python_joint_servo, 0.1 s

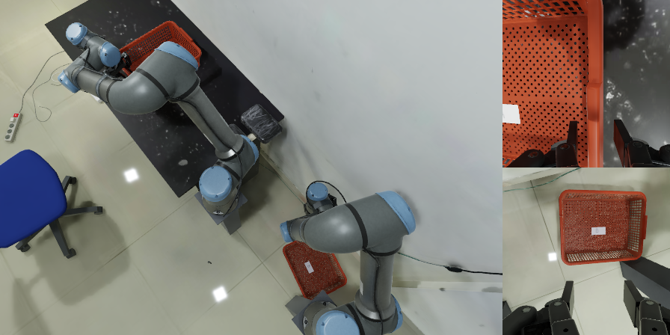R joints -22 -128 -131 -26 88 82, 265 -18 547, -7 -25 -97, -25 -93 26, 47. L joints 15 -123 -81 -69 76 194, 19 1006 810, 26 0 -97, -97 0 -26, 34. Camera -105 -21 1969, 22 26 -94, 77 -64 0
right.servo_j([-0.383, -2.239, -2.284, -0.447, 1.538, 1.438])
right.gripper.move(0.047)
left.servo_j([0.259, -2.154, -1.420, -1.213, 1.321, 3.394])
left.gripper.move(0.034)

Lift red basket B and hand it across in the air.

right.servo_j([-0.388, -2.423, -2.240, -0.307, 1.536, 1.433])
left.servo_j([0.269, -2.131, -1.390, -1.268, 1.319, 3.405])
left.gripper.move(0.046)
